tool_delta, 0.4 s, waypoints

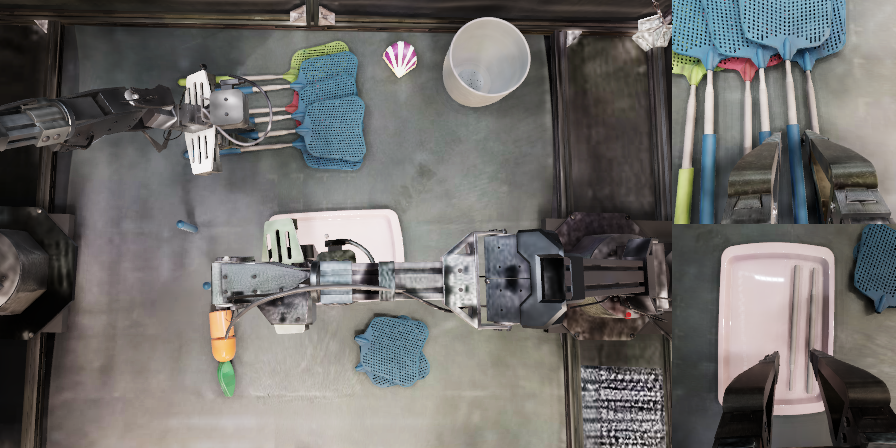R 2 775 2, 45 89 6, 10 2 -99, 25. L -112 838 229, 64 77 4, 7 0 -100, 19. Camera 854, 4 99 10, 100 -4 0

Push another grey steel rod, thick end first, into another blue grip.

R500500505499502500501 L501499501499499501499
